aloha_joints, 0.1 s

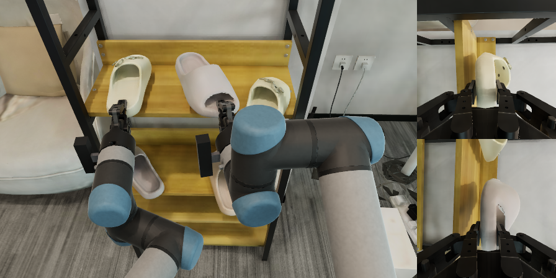R joints -174 -71 45 33 84 -272, 703 -15 918, 97 21 -12, 11 6 99, 21. L joints -202 -78 92 -193 -60 -90, 734 230 884, 99 13 -2, 2 0 100, 28. Camera 151 -9 1401, 69 3 -72, 4 -100 -1
[-3.524, -1.356, 1.606, -3.367, -1.050, -1.577, 0.32, -3.036, -1.234, 0.782, 0.575, 1.468, -4.756, 0.25]

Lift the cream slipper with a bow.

[-3.439, -1.411, 1.650, -3.358, -1.335, -1.568, 0.00, -2.966, -1.183, 0.741, 0.564, 1.641, -4.733, 0.00]
